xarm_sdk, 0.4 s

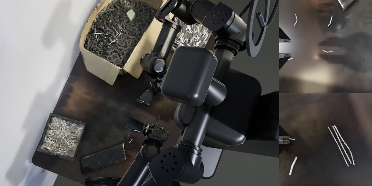R 142 -75 14, 0 1 -100, 90 -44 -1, 2. L 97 155 84, 0 0 -100, 2 -100 0, 21. Camera 151 194 1356, 6 -15 -99, -93 -38 0
right.set_servo_cartesian([141.7, -75.3, 13.5, -179.6, -0.4, 63.9])
right.set_gripper_position(19)
left.set_servo_cartesian([97.2, 154.6, 84.2, -179.9, -0.3, 1.0])
left.set_gripper_position(165)

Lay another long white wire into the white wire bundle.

right.set_servo_cartesian([144.4, -77.8, 16.0, -180.3, -0.5, 63.8])
right.set_gripper_position(0)
left.set_servo_cartesian([96.9, 154.8, 84.1, -179.9, -0.3, 0.9])
left.set_gripper_position(173)
